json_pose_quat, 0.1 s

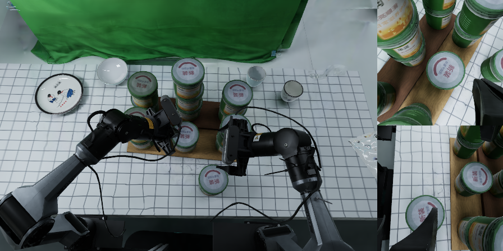R 231 -129 238, 15 59 -80, 99 -4 16, 97. L 274 8 228, 24 -53 -82, -88 -48 5, 0. Camera 12 -29 938, 38 0 -93, 4 -100 2
{"right": {"position": [0.231, -0.129, 0.238], "rotation": [0.160, -0.665, -0.675, -0.276], "gripper": 0.097}, "left": {"position": [0.274, 0.008, 0.228], "rotation": [0.175, 0.823, -0.481, 0.248], "gripper": 0.000}}

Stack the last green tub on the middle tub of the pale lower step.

{"right": {"position": [0.207, -0.138, 0.216], "rotation": [0.167, -0.648, -0.696, -0.263], "gripper": 0.099}, "left": {"position": [0.249, -0.002, 0.210], "rotation": [0.162, 0.815, -0.499, 0.248]}}
